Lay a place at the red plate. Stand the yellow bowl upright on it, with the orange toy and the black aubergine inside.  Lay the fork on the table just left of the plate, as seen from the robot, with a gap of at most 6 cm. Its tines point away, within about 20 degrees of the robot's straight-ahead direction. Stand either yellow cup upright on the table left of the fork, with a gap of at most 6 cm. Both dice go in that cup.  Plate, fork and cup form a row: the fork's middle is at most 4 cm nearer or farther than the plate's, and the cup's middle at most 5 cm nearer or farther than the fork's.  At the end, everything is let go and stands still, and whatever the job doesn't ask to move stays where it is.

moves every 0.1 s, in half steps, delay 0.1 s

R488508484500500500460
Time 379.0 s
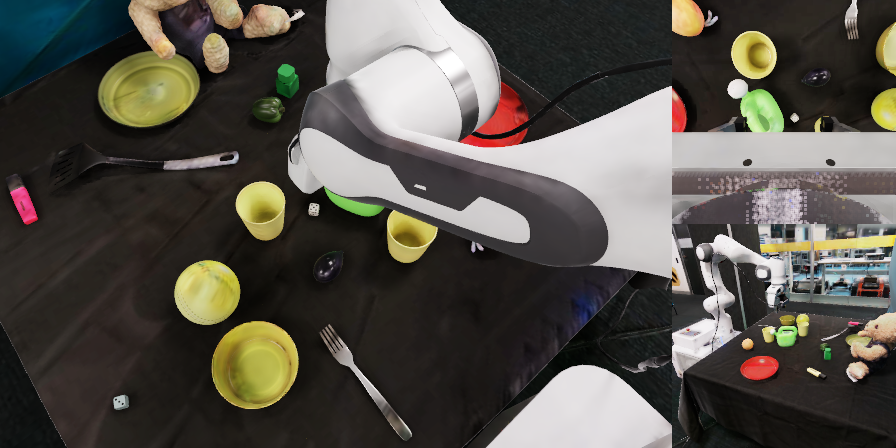C562 R512639348501600497580501560080e580555257

R476514467500500500460
R457520445502500499466
R446522430505500497485
R444522427507502497495
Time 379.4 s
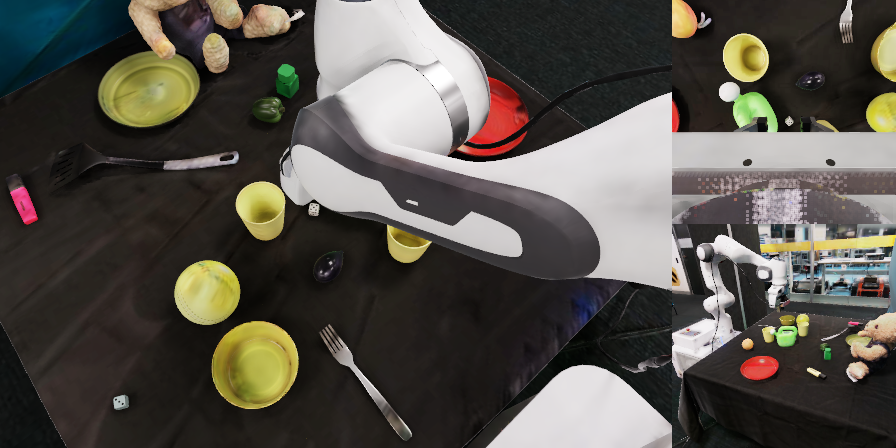C562 R508641344502600496579500561034e580555256

R445518424509502496500
R450514424509502496500
R453510427511500495500
R455508426513500494500
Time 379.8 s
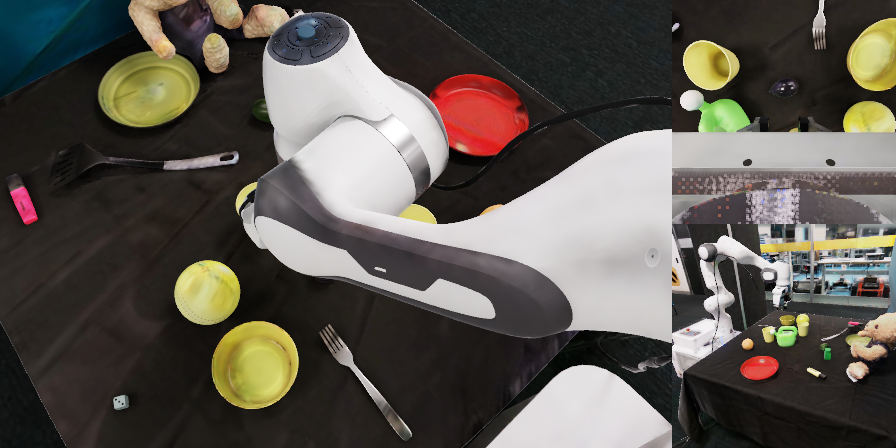C562 R498645332504600497579499562031e578556255

R455506426513500494500
R455506426513502494500
R455506426513502494500
R453508427513500494500
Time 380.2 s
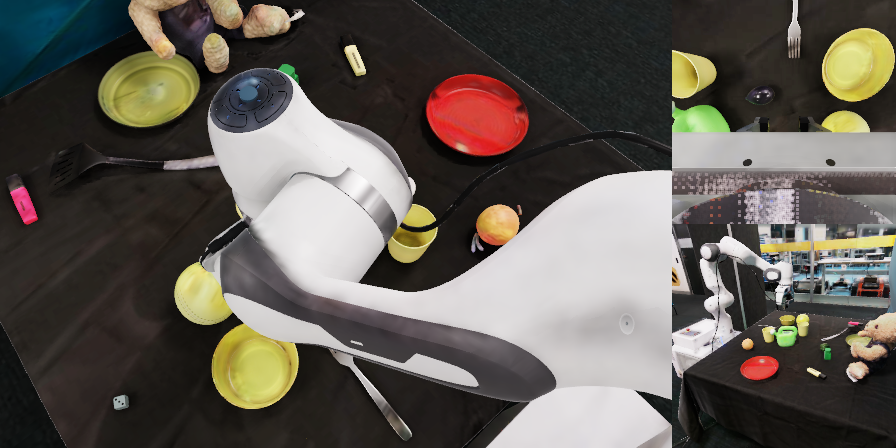C562 R490647321507600500578494562031e577556253

R452510430513500494500
R450514430513500494500
R447518432511500495500
R446522435511500495500
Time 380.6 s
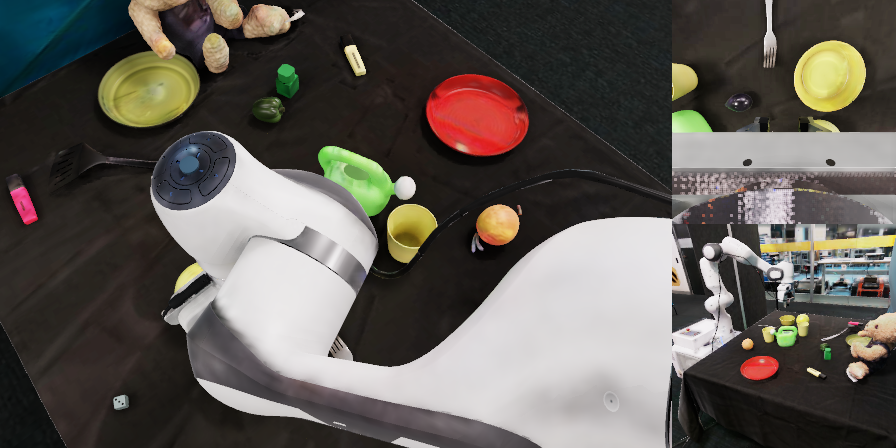C562 R482648309510599504577490563031e575556252

R443526438511500495500
R439528440511500495500
R437528441510502493500
R435536444510502493500
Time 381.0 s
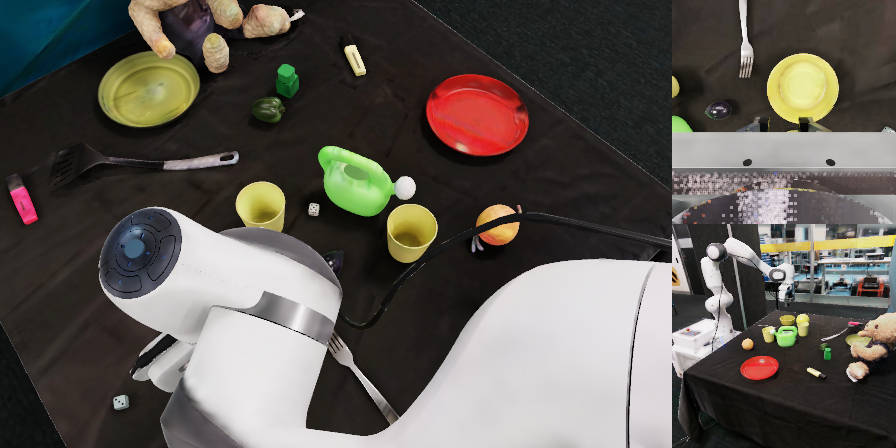C562 R475653297513599508576485563031e572556252

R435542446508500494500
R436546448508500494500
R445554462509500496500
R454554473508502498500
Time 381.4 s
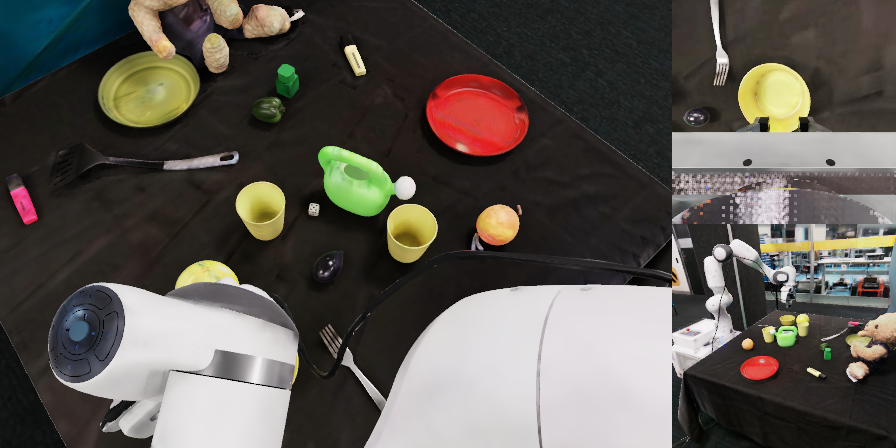C562 R468659287516598511575481563031e566558255

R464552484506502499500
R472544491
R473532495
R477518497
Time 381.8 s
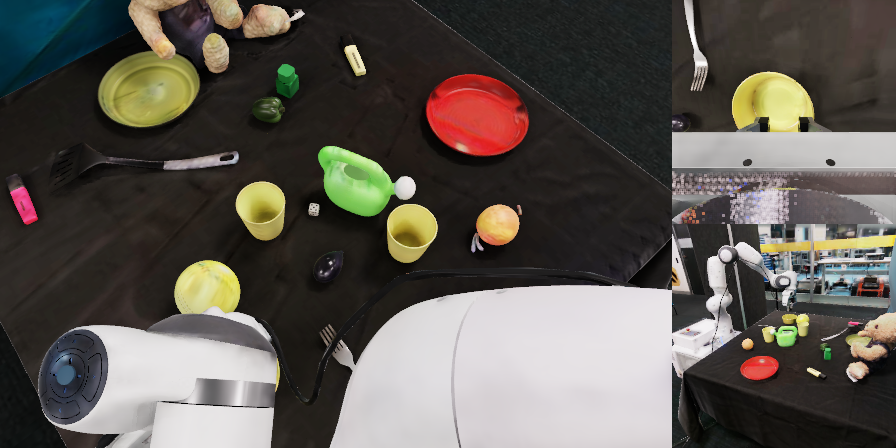C562 R465668283518598512575479563031e560560258

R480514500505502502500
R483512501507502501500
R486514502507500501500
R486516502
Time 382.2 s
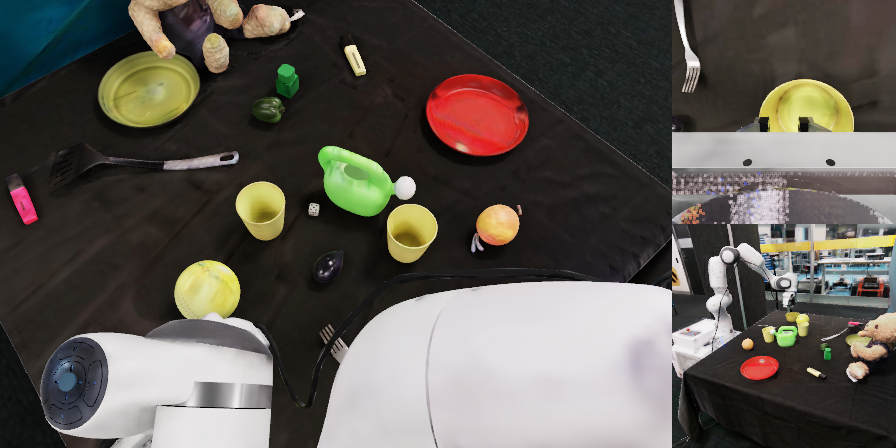C562 R464671283518598512575478563031e557561259

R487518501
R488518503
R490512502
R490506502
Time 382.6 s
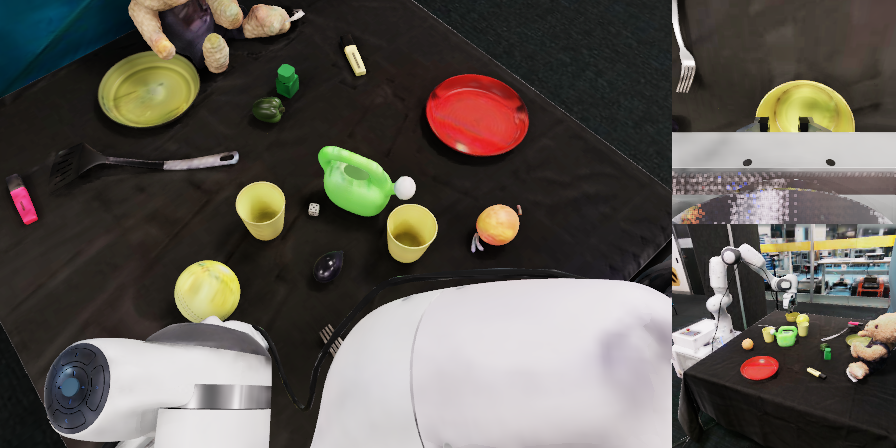C562 R464673283518598513574478563031e556562260

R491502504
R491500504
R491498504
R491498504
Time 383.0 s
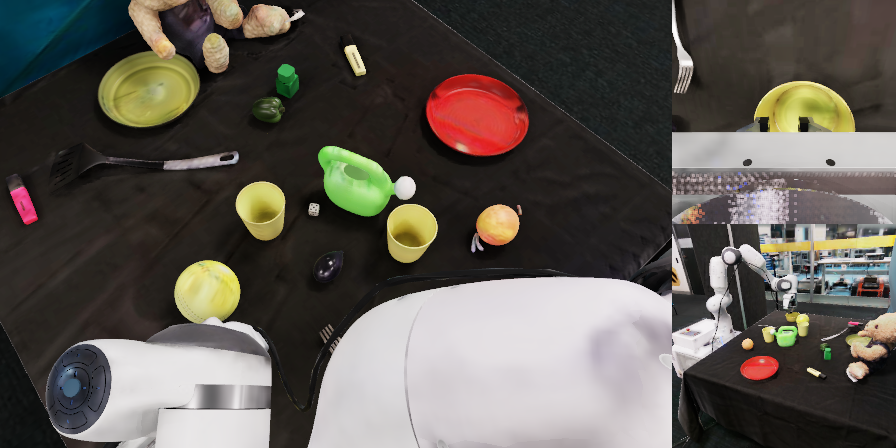C562 R464674283518598513574478563031e556562260

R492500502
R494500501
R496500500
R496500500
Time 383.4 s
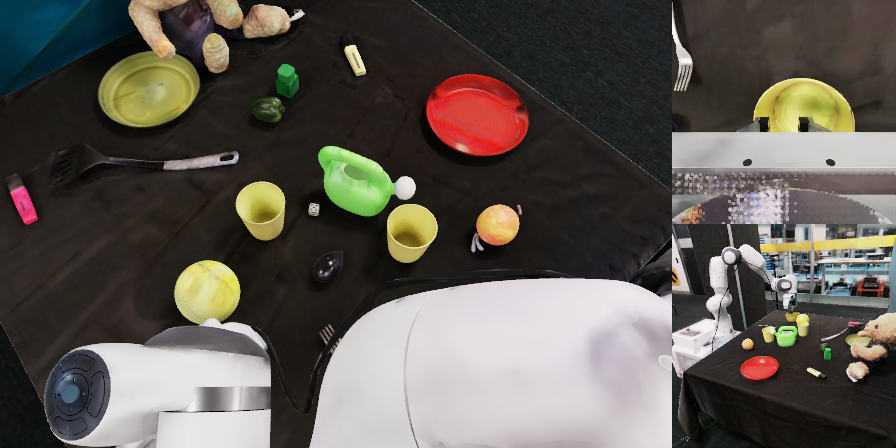C562 R463674283517597515575477562031e556562260

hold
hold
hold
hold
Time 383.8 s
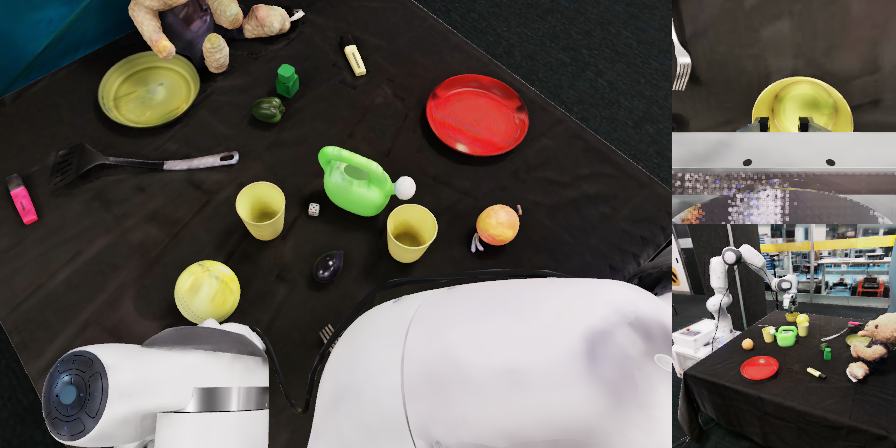C562 R463674283517597515575477562031e555562260

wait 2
R488496492
R475494483
R454492468
R444490460
R447492461
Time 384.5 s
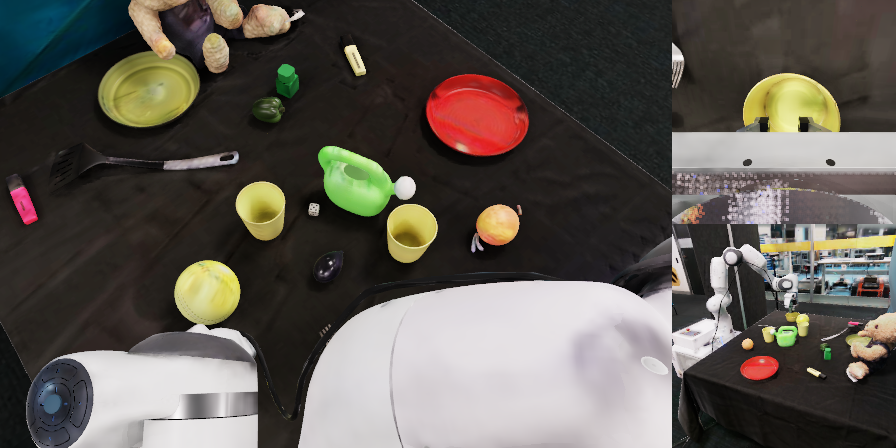C562 R459673281516598515575478562031e553563261

R451494465
R460496475
R467496480
R473496484
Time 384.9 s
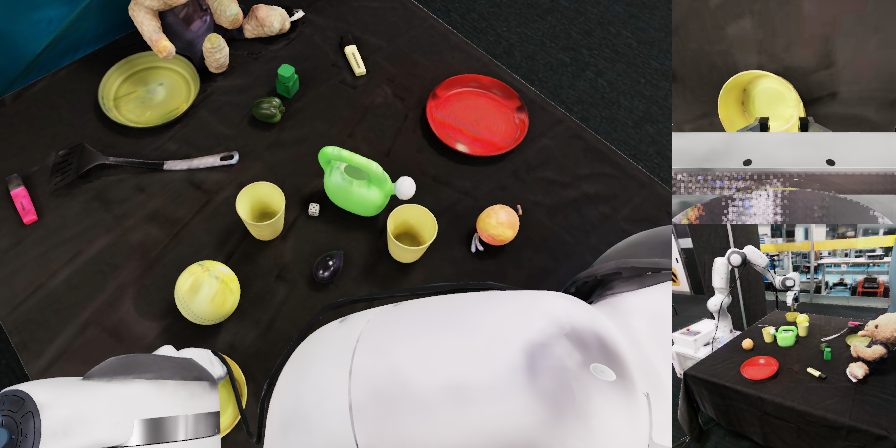C562 R451672275516598515575478562031e549565261

R477496484
R481496487498502496500
R487496491
R490502492
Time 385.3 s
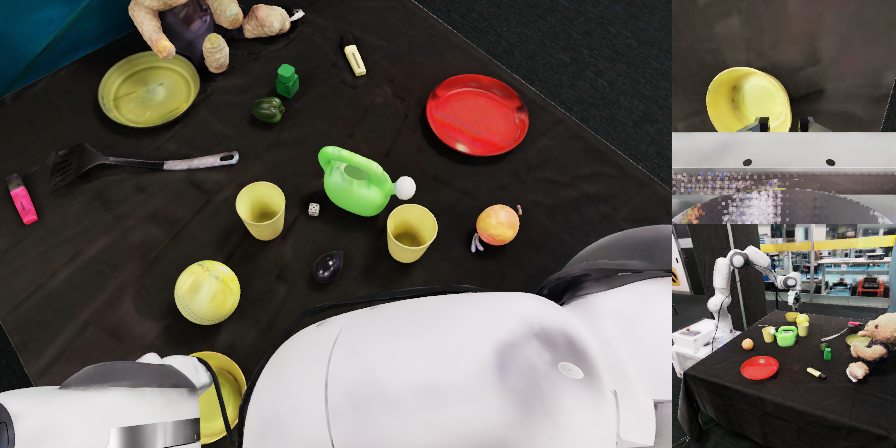C562 R448672273517598515575478562031e546567262

R491506491
R491510491
R494508492
R495504494
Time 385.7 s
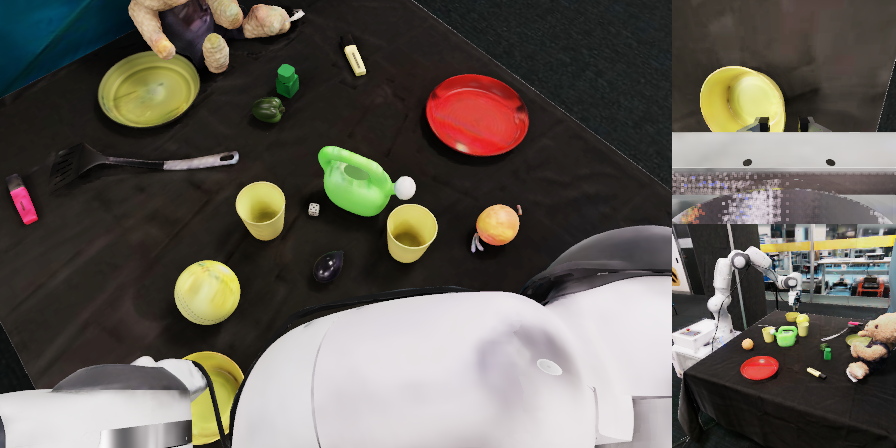C562 R446673273517598514576478562031e545568262

R497500495
R500496496
R501496497
R501496497
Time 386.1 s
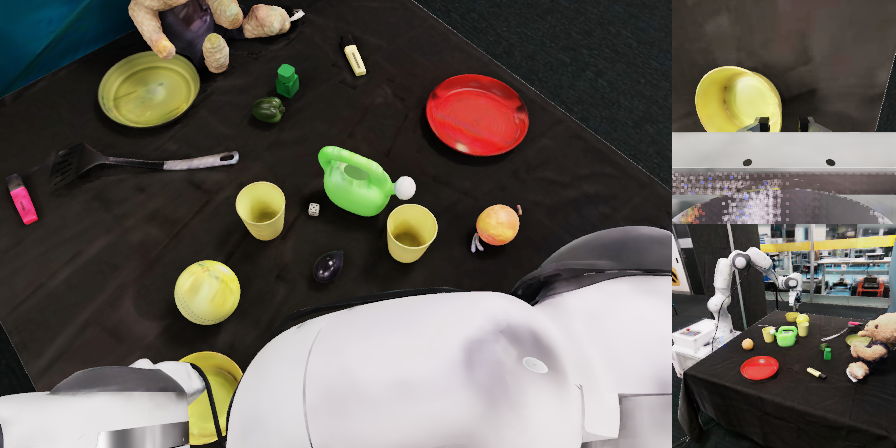C562 R446674272517597514576478562031e544569263

R501496497
R501496497
hold
hold
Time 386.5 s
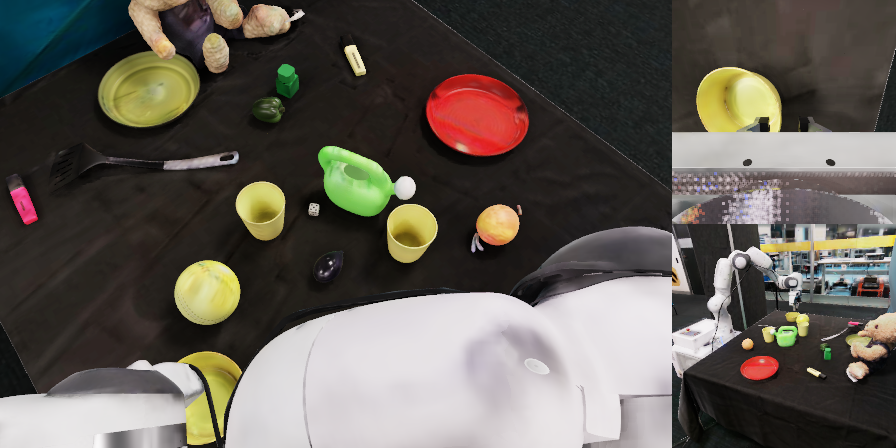C562 R446673272518597514575477562031e544569262

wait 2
R504514505
R507528506
R507528506
R508534507
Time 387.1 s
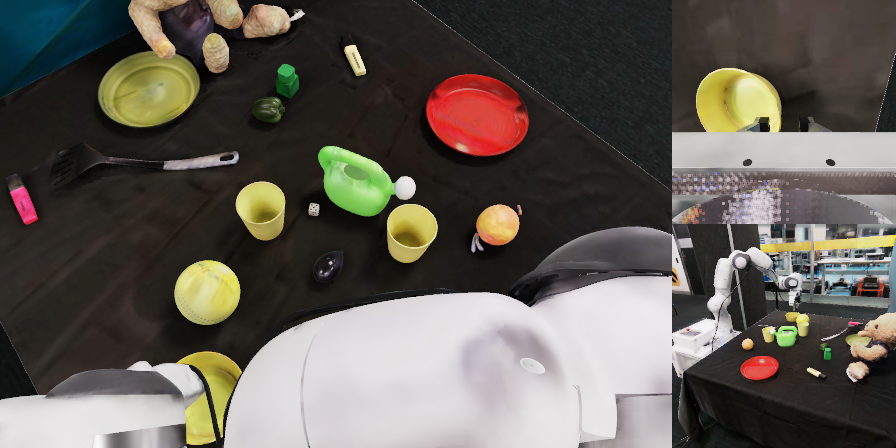C562 R446674272519597514575477562031e543569263

R507534510
R507534510
R509528509
R510526511
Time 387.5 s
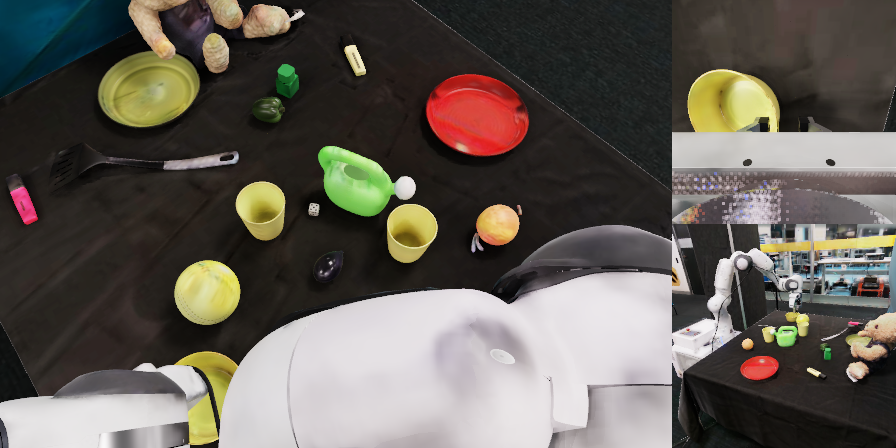C562 R446678272520597514575476562031e541571264

R511524510
R513526509
R513526509
R512522508
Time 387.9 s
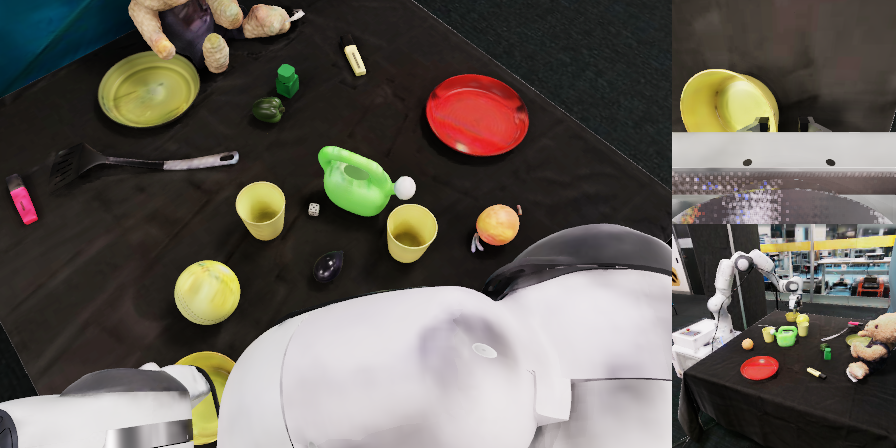C562 R446681273520597514575476562031e540571264

R512516508
R510512507
R510508507
R510508507
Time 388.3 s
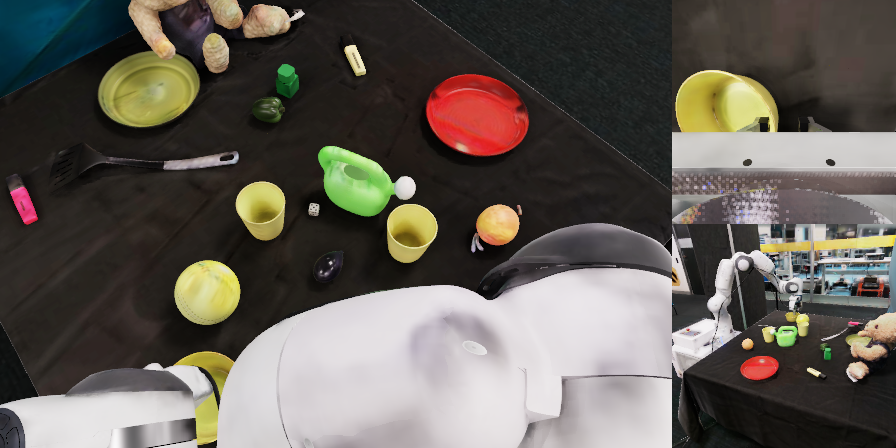C562 R447682273520597514575476562031e540572265

R510508507
R511506506
R511502504
R507496501
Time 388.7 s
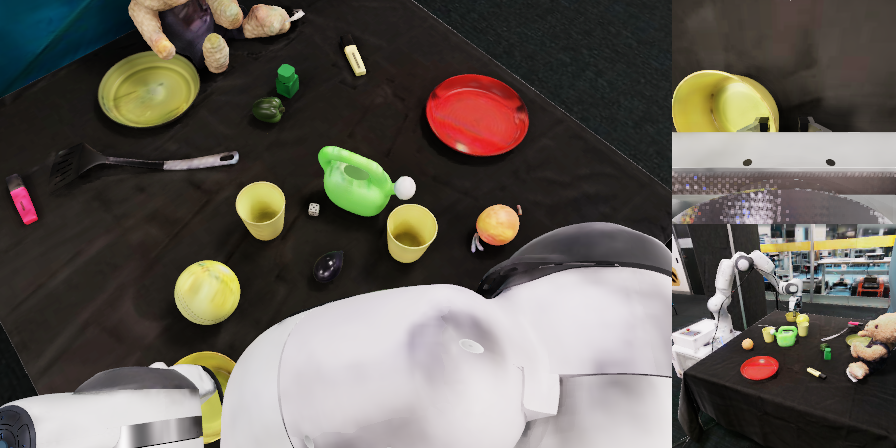C562 R447684274518597514575477562031e540572265

R504492500
R503490501
R503490501
R504492500
